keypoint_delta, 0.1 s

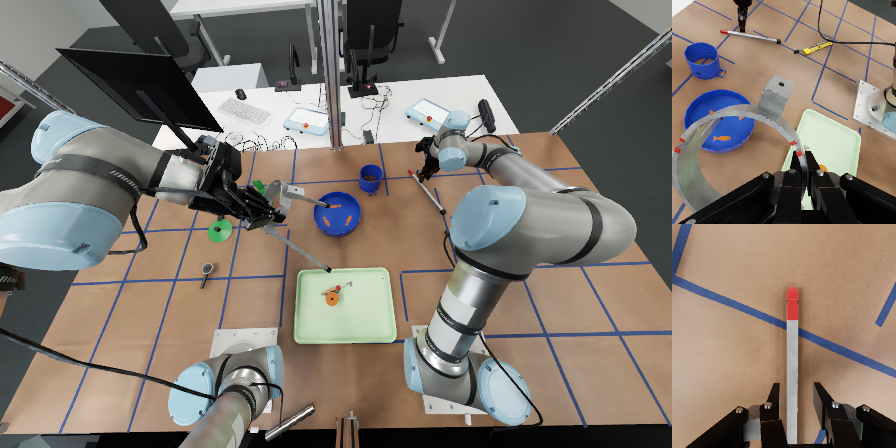R 386 765 570, 2 100 -1, 90 -1 43, 33. L -157 400 201, 64 77 2, 36 -28 -89, 6. Camera 813, -5 91 41, 100 5 0

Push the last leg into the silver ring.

R498531498504499502496499498 L500500500498502505502499495
